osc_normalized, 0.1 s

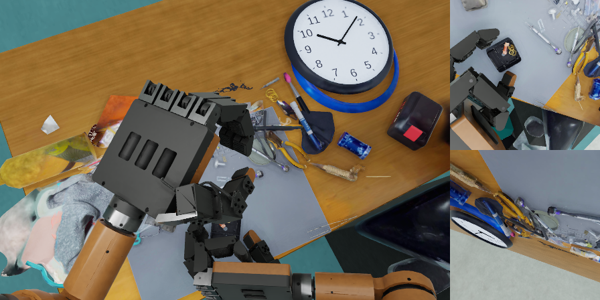R 500 59 30, 83 -16 -54, -34 -91 -25, 75, tips -93 -69 153, -121 -145 151, -97 -166 152, -37 -90 43, -18 -109 36. L 588 58 252, -11 -71 -70, 99 -3 -13, 33, tips -96 78 145, -91 108 145, -68 125 143, -37 90 42, -19 109 35. Camera 444 150 760, 29 -12 -95, -10 -99 10

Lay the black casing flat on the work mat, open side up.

[-0.002, -0.003, 0.035, 0.000, 0.000, 0.000, 0.01, 0.000, 0.000, 0.000, 0.000, 0.000, 0.000, 0.000, 0.000, 0.000, 0.000, 0.000, 0.000, 0.000, 0.000, 0.000, 0.000, 0.000, 0.000, 0.000, 0.000, 0.000, 0.57, 0.000, 0.000, 0.000, 0.000, 0.000, 0.000, 0.000, 0.000, 0.000, 0.000, 0.000, 0.000, 0.000, 0.000, 0.000]
